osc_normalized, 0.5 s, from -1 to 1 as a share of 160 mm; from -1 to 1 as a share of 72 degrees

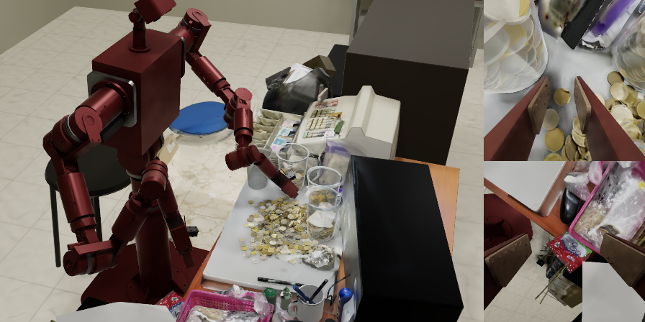R 330 -414 152, 23 1 -97, 62 -78 14, 74. L 491 128 23, 36 47 -81, 79 -61 0, 24. Camera 880 -1475 1280, -28 78 -56, 94 34 0

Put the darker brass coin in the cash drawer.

[0.000, 0.000, 0.000, 0.000, 0.000, 0.000, -1.00, 0.006, 0.002, -0.032, 0.003, -0.005, 0.001, 0.91]
